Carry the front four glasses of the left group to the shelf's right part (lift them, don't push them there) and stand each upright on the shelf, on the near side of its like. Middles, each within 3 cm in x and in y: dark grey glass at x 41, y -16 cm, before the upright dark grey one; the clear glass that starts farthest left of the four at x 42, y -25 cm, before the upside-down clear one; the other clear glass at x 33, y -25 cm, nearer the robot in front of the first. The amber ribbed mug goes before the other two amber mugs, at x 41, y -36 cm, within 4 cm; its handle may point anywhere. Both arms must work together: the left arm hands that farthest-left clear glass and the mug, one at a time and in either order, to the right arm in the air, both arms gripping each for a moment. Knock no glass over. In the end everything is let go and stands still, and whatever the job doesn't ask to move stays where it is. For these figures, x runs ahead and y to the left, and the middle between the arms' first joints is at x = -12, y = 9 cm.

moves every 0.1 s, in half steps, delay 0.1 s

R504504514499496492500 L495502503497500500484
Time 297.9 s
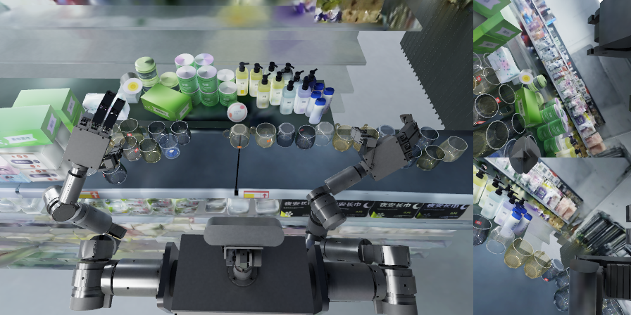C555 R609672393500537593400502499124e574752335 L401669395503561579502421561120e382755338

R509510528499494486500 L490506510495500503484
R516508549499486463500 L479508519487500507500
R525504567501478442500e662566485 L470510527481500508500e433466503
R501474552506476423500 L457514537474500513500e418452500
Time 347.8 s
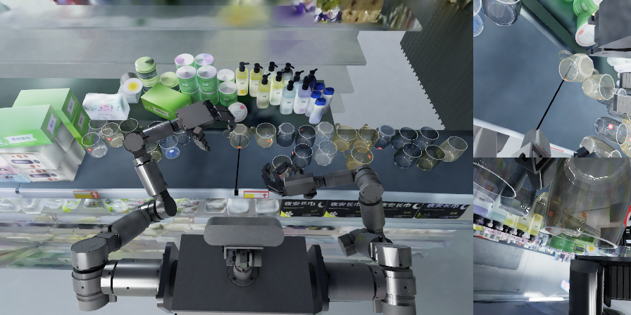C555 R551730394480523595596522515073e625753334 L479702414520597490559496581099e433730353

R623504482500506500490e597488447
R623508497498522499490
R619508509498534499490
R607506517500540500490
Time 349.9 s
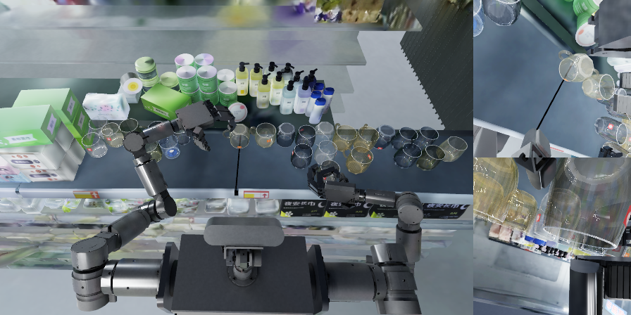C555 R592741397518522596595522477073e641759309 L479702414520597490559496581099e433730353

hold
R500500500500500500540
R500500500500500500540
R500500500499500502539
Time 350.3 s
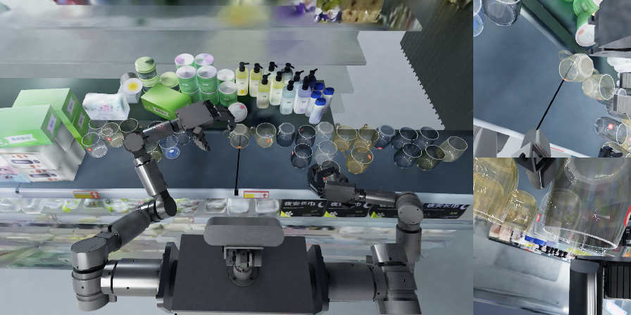C555 R592741397518522596595522477095e641759309 L479702414520597490559496581099e433730353

hold
hold
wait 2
R499496489500494500500
R498492480500488500500
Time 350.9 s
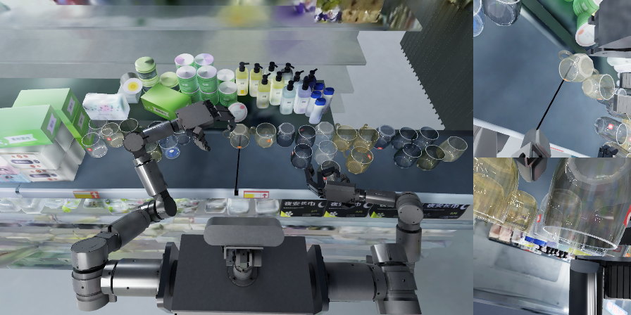C555 R592740396515523596595523480098e643758310 L479702414520597490559496581099e433730353

R497474466500482500500
R493458451500476500500
R485428452500484500500
R479404460
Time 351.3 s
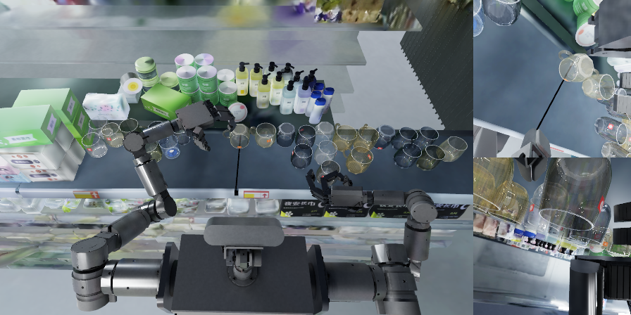C555 R590728386503524597597523491098e648751314 L479702414520597490559496581099e433730353

R467408486
R460422508e530440552
R470448512e522454536
R484472510
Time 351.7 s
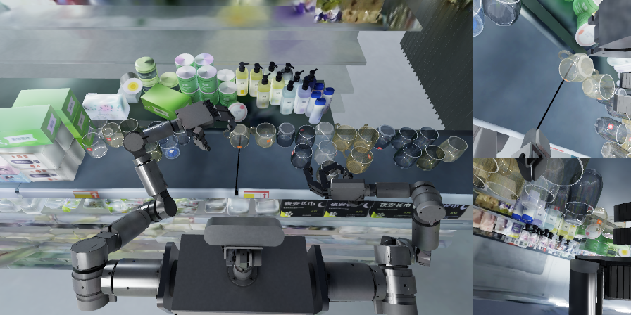C555 R583714387503523597597523492098e653743321 L479702414520597490559496581099e433730353

R492488504
R499496502
hold
hold
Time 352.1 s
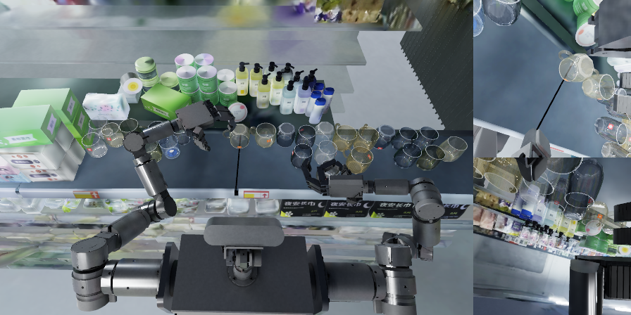C555 R582713387503522597597523492098e653741323 L479702414520597490559496581099e433730353

hold
hold
hold
hold
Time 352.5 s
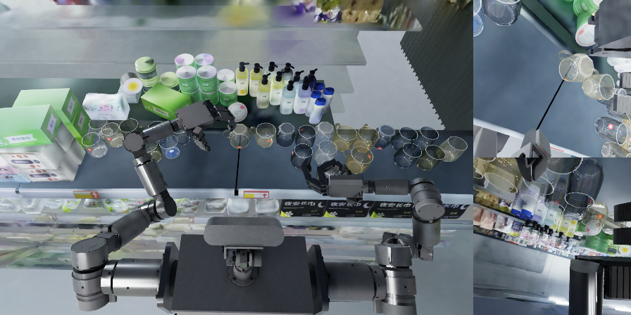C555 R582713387503522597597523492098e653741323 L479702414520597490559496581099e433730353

hold
hold
hold
hold
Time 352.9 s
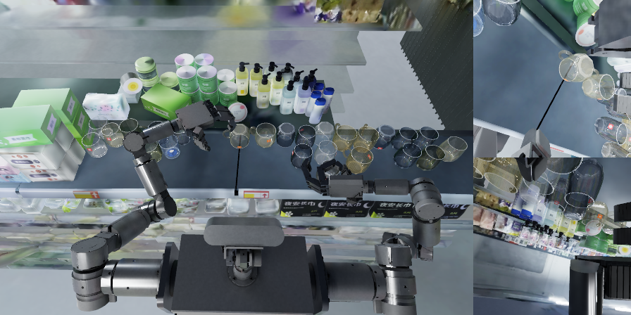C555 R582713387503522597597523492098e653741323 L479702414520597490559496581099e433730353

hold
hold
hold
hold
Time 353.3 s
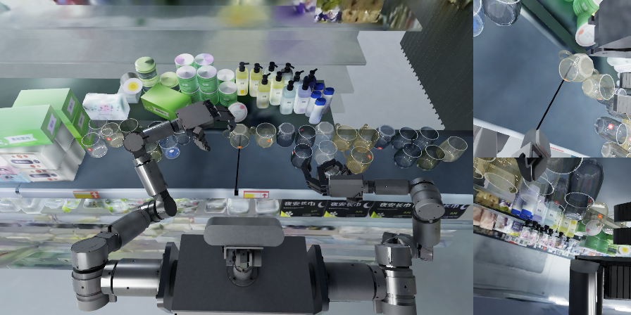C555 R582713387503522597597523492098e653741323 L479702414520597490559496581099e433730353

done
